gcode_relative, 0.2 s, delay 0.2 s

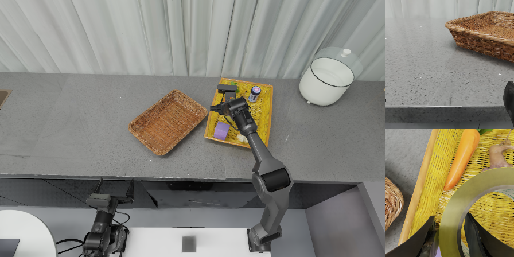R 473 -171 147, 61 -2 -79, -4 -100 -1, 21. L 177 277 65, 98 -6 -16, -7 -100 -5, 116. Camera -86 -10 874, 53 -1 -84, -1 -100 1

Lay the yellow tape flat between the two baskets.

T1 G91 G1 X-31.8 Y32.7 Z-8.4 A-0.2 B1.9 C4.8 S0.0
